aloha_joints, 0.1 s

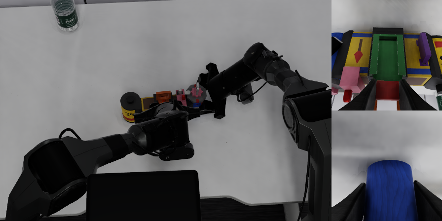R joints 13 126 -79 49 57 66, 380 -89 30, -4 61 -79, -100 -6 0, 49. L joints -59 114 -78 45 49 89, 328 -7 99, 59 3 -80, -6 100 0, 23. Camera -193 17 1144, 45 -2 -89, -5 -100 0
[-1.021, 1.994, -1.357, 0.791, 0.859, 1.555, 0.23, 0.221, 2.203, -1.383, 0.852, 0.988, 1.149, 0.49]

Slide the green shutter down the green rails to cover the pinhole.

[-1.021, 2.005, -1.346, 0.809, 0.839, 1.529, 0.12, 0.221, 2.203, -1.383, 0.852, 0.988, 1.149, 0.37]
